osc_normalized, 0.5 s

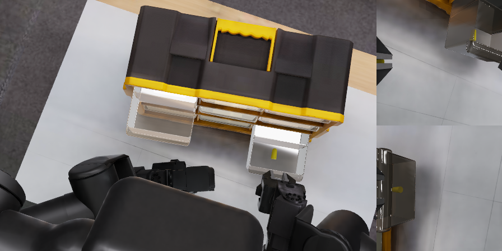R 237 -152 135, 41 6 -91, -16 99 -1, 21. L 182 4 74, 23 -49 -84, -93 -37 -4, 5. Camera 110 -4 1248, 15 5 -99, 33 -94 0

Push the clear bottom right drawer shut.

[0.038, 0.006, -0.269, 0.024, -0.157, 0.001, 0.59, -0.085, 0.327, 0.178, 0.122, -0.096, -0.322, 0.93]
